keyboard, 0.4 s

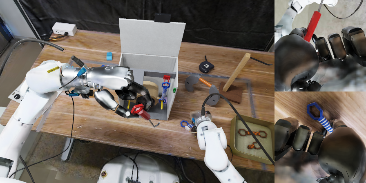R 272 880 366, 0 100 -1, -34 0 -94, 14, tips 7 -146 239, 6 -167 239, 13 -140 144, 30 -147 140, 45 -146 123. L 10 441 223, 64 49 -59, 77 -37 52, 15, tips -37 146 235, -38 171 236, -17 145 148, 0 152 138, 18 158 127. Camera 887, 0 84 54, 100 0 0

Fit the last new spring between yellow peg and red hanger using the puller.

R> r50 x12 L> x15
